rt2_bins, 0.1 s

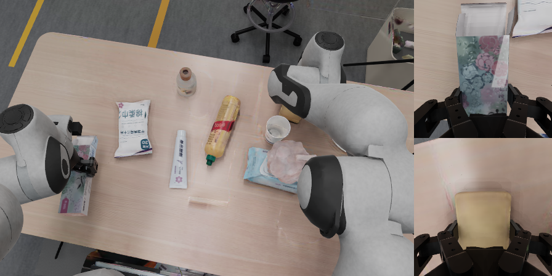R 679 -204 20, -1 0 -100, -24 -97 1, 67. L 303 382 126, -6 -2 -100, 19 -98 1, 58. Camera 148 -2 1010, 34 6 -94, 18 -98 0

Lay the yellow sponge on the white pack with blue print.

0 128 128 128 128 128 128 72 129 134 126 129 126 128 81
